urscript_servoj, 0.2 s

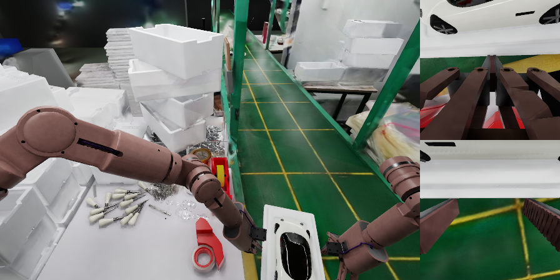R joints -24 35 4 -125 70 66 10, 275 -319 54, 4 18 -98, 97 -25 -1, 81. L joints -24 112 48 -63 20 -24 -132, 327 -138 75, 7 -44 -90, -95 25 -20, 0. Torso joints 85. Base. Camera 58 -2 675, 79 0 -61, 0 -100 0
servoj([-0.4122, 0.6183, 0.0783, -2.1892, 1.2210, 1.1574, 0.1665]) # right
rq_move(1) # right
servoj([-0.4125, 1.9546, 0.8427, -1.0927, 0.3443, -0.4259, -2.3094]) # left
rq_move(255) # left
set_torso([0.085])
set_base([0.000, 0.000, 0.0000])

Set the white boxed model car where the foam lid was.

servoj([-0.3753, 0.6847, 0.1041, -2.2166, 1.2302, 1.2231, 0.2701]) # right
rq_move(0) # right
servoj([-0.4563, 1.8940, 0.8211, -1.1980, 0.3712, -0.3977, -2.3081]) # left
